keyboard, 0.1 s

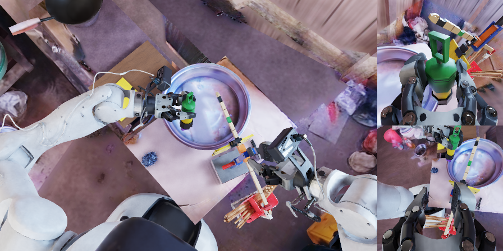R 162 723 93, -69 56 46, 67 26 69, 40. L 11 887 261, 99 11 -3, 2 -44 -90, 44. Camera 1176, 0 97 23, 100 0 0

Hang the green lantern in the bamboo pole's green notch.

L> d5 r1 w7 i4 e2 l1 x44
